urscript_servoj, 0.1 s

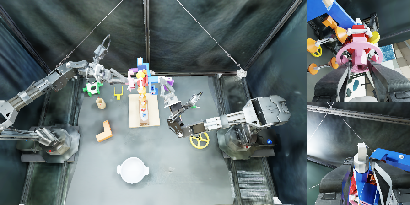R joints 4 3 25 -115 88 -155, 157 -57 385, 88 32 36, 37 2 -93, 24. L joints 48 -17 25 -88 57 27, 152 84 386, -18 -98 -9, -37 -2 93, 25. Camera -251 -6 1043, 43 -2 -90, -2 -100 2
servoj([0.0780, 0.0547, 0.4296, -2.0081, 1.5302, -2.6998]) # right
rq_move(155) # right
servoj([0.8400, -0.2952, 0.4421, -1.5388, 0.9970, 0.4661]) # left
rq_move(150) # left

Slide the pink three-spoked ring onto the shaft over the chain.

rq_move(178) # right
servoj([0.8244, -0.2797, 0.4305, -1.5440, 0.9803, 0.4719]) # left
rq_move(206) # left
